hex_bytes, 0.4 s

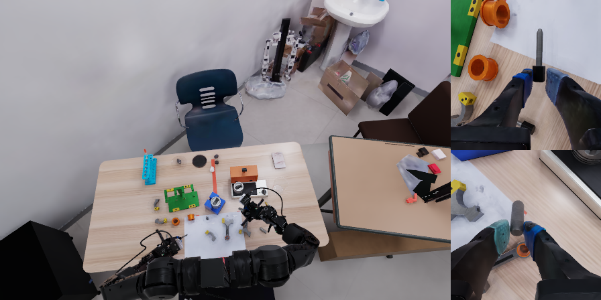R 62 1186 331, -48 82 32, 65 9 76, 13. L -250 1207 199, 46 66 59, 46 39 -80, 12. Camera 1251, -2 87 50, 100 2 0

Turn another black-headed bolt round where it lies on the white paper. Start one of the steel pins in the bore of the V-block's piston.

89B733892893B6D717FFF7FE7D881B6B9973AE1FFF
